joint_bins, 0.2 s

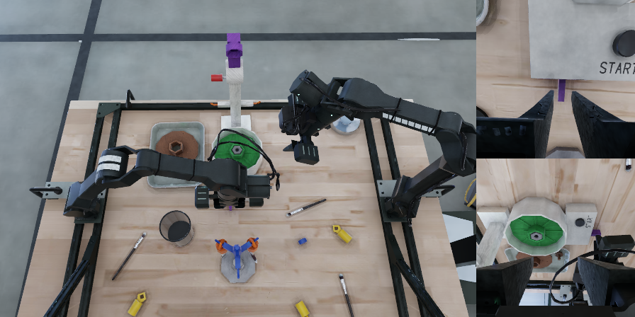R joints -26 89 83 -57 -13 -25, 131 -118 219, 0 50 -87, -100 -3 -1, 52. L joints 0 128 104 -67 -5 -92, 10 36 52, 9 -1 -100, 3 -100 1, 19. Camera -294 4 1020, 42 1 -91, 0 -100 -1

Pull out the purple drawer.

128 128 128 128 128 128 167 127 129 129 128 127 126 61
